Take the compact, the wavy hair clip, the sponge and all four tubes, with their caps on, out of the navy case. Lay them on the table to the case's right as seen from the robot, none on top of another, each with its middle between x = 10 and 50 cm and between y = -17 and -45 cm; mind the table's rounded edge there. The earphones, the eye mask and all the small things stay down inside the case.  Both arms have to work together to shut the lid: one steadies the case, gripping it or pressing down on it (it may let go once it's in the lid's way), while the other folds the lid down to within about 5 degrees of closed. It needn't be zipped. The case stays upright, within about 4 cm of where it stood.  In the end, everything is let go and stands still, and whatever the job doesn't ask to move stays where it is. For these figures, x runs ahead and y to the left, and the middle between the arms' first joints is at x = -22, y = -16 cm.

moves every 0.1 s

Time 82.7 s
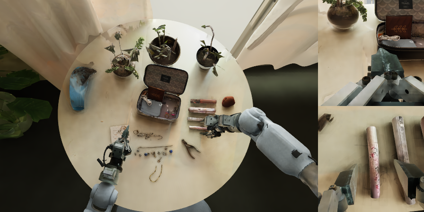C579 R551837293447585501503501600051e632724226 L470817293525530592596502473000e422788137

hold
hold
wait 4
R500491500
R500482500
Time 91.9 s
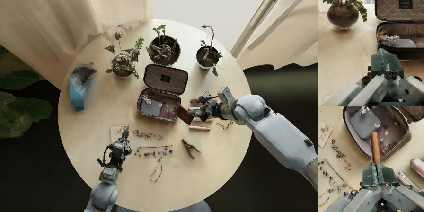C579 R535807303435575510559542569005e629712227 L470817293525530592596502473000e422788137

R525499480495509505496e518489475
R524498480495509505496e516486474
R528497479495510505496
R525498482496510505496
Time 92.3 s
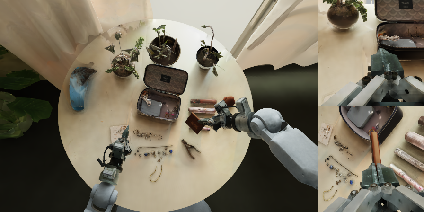C579 R546808295431571514564552557005e638710215 L470817293525530592596502473000e422788137

R524499481496510506496
R524497478496510508496e517497465
R523498481496510507496e513494469
R524498481496510506496
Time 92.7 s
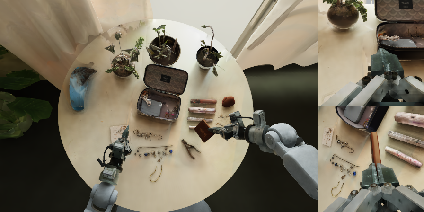C579 R556808287427565520566561544005e644711202 L470817293525530592596502473000e422788137

R525496480497511508496
R523498482498510507496
R522499482498510508496
R524498480498511509496e509512455
